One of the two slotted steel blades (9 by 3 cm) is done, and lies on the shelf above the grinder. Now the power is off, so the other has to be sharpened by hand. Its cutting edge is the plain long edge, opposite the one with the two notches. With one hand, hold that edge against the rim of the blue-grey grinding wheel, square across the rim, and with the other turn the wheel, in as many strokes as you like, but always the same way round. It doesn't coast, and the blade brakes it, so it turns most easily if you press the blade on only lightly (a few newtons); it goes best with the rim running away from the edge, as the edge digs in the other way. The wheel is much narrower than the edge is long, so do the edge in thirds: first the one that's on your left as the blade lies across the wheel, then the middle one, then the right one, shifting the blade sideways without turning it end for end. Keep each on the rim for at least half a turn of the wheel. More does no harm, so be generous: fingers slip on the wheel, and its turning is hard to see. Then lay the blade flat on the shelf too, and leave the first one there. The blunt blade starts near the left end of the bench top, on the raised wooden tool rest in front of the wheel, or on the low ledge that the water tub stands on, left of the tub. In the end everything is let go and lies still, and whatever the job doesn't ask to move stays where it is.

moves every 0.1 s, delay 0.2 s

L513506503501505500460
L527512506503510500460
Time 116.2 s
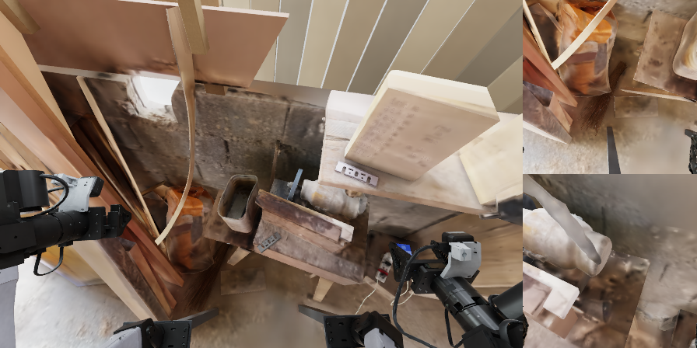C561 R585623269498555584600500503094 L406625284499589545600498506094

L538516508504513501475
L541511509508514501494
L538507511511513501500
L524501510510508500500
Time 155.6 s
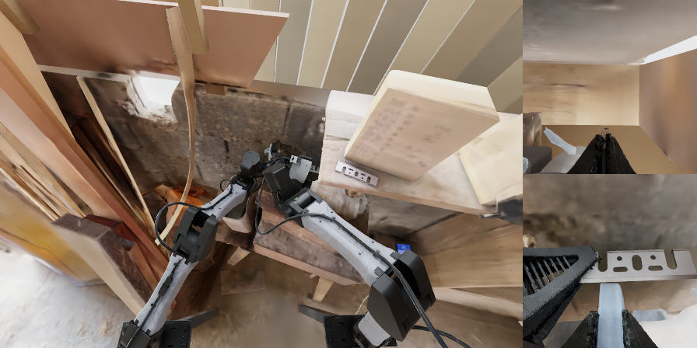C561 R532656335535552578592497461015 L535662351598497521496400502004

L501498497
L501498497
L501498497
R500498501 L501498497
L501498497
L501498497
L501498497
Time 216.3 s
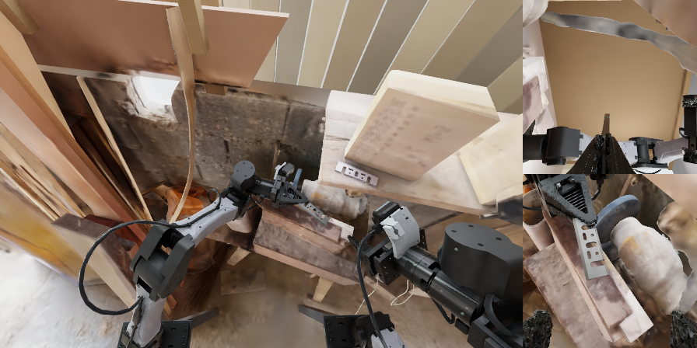C561 R552612274465566567583488555067 L532639301595498468497400498004

R491499479506479501500 L497452483510495489496
R489497480506481502500 L496454489510493489496
R485497483506483503500 L495455493508492489496
R484499486504486503500 L494455496508492489496
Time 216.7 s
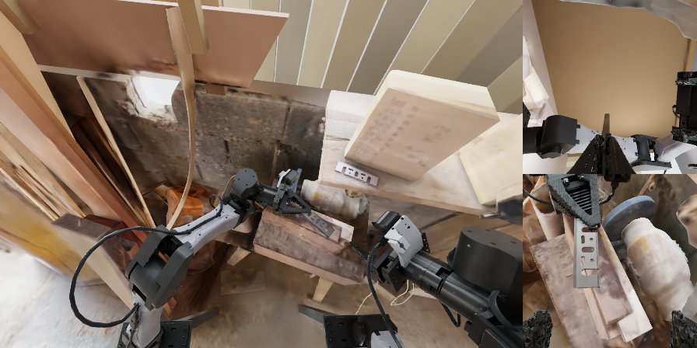C561 R553614272457564563574484566067 L533637293593496464494400495004

R484500490504488503500 L494455496508492489496
R485497494505490503500 L494455496507492490496
R485496496507491504500 L494455495506492490496
R485492497508491504500 L494455496506492490496
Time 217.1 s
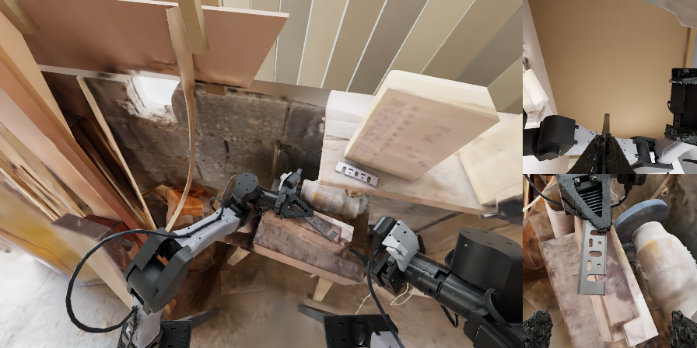C561 R552617271453564560569485571067 L534636291593495465492401493004

R487489496508493504500 L493456498506493490496
R489486495507493504500 L493458501506493491496
R490487494506494503500 L492459502506493491496
R491488494505494503500 L492459503505493491496
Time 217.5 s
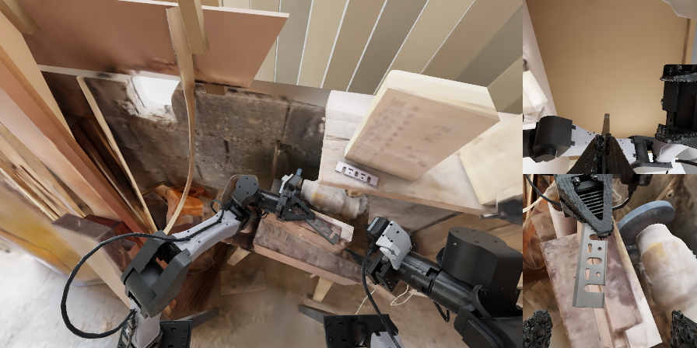C561 R551619271451563560567484572067 L535635289594495465491401492004

R491488494505494503500 L492459503505493491496
R491488493505495503500 L492459503505493491496
R492488494505495503500 L492463502505494492496
R494490495504496502500 L493471502505495494496
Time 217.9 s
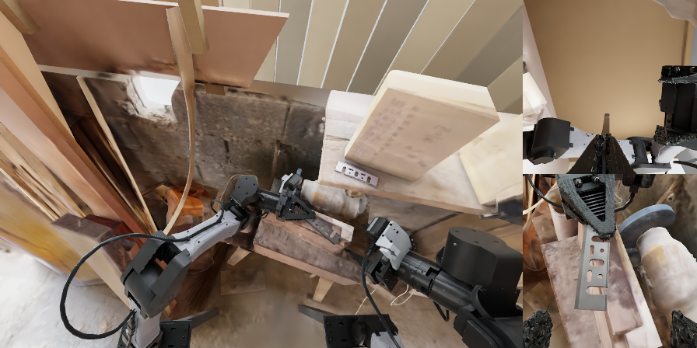C561 R550618271450562560566483573067 L535633289594493466490401492004

R497494498503498501500 L495484502502497496496
R499496499 L498498502
R500497500 L500507503
R500498500 L501508503
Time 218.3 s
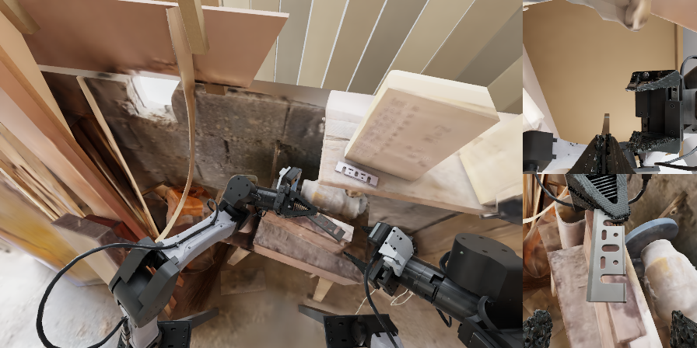C561 R548616269446559560564482575067 L533623288594488469483403485004

L501507503
L501506503
R501498500 L501506503
L501506503
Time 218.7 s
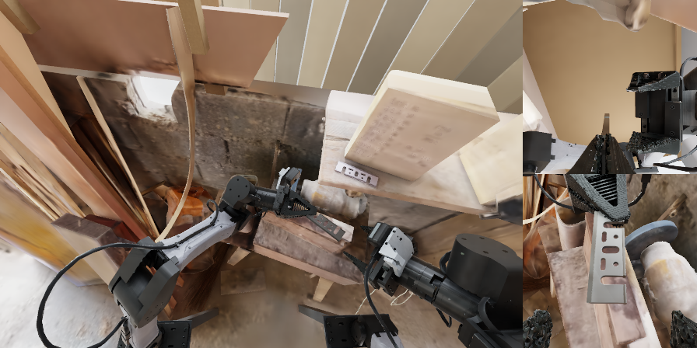C561 R548616269446558561564482575067 L533623288595488470483402486004

L501506502
L501506502
L501506502
L501506502
L501505502
L501504502
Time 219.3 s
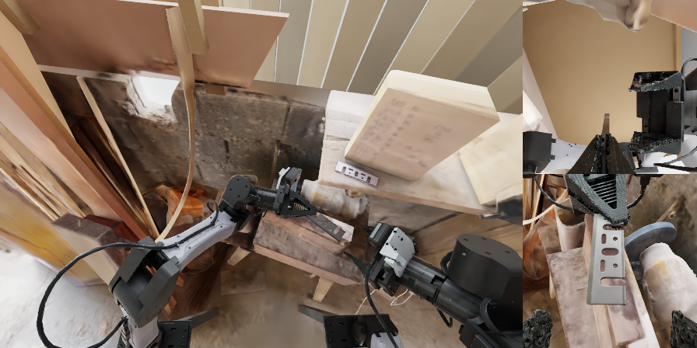C561 R548615269446558561564481575067 L533623288595488470483402486004

L500502501
hold
hold
hold
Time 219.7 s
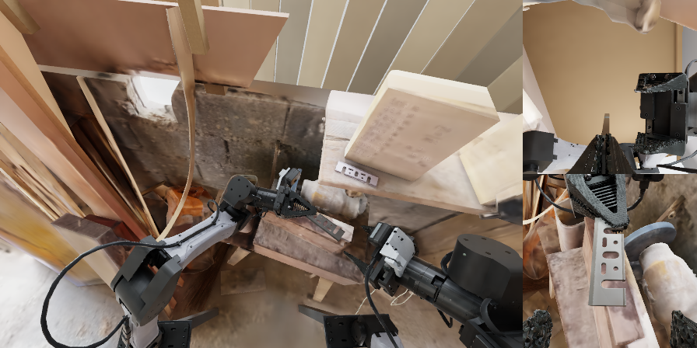C561 R548615269446558561564481575067 L533624288595488470484402487004

R496507505
R492513509
R493513509
R495518512497502501500
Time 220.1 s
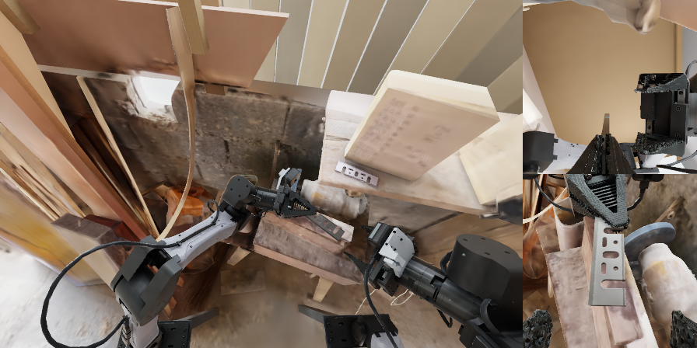C561 R547615270446558561563479575067 L533624288595488470484402487004

R496517514497503501500
R494518513497503501500
R494518513497503501500
R496516512497503501500
